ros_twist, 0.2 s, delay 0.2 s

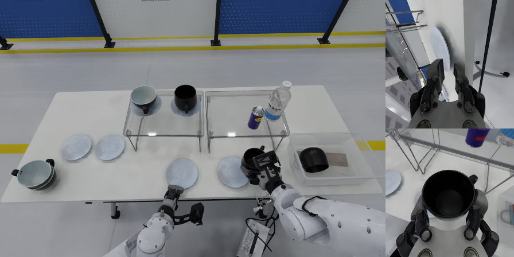R 470 -184 108, 87 29 -40, 34 -94 6, 98. L 399 105 22, 82 -23 -53, -51 14 -85, 21. Camera 157 31 780, 57 1 -82, -1 -100 -2

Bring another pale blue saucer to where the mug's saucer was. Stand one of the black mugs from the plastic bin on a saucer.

right_twist: {linear: {x: 0.004, y: 0.019, z: -0.010}, angular: {x: 0.17, y: -0.02, z: -0.08}}
right_gripper: {position: 0.057}
left_twist: {linear: {x: 0.000, y: 0.000, z: 0.000}, angular: {x: 0.00, y: 0.00, z: 0.00}}
left_gripper: {position: 0.022}
